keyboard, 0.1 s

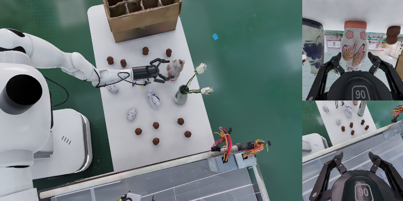R -40 995 -146, 20 85 48, 98 -13 -17, 95. L 122 1231 498, 96 19 20, -21 6 98, 97. Camera 1333, 0 97 24, 100 0 0

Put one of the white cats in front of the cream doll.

R> x1 L> a1 w1
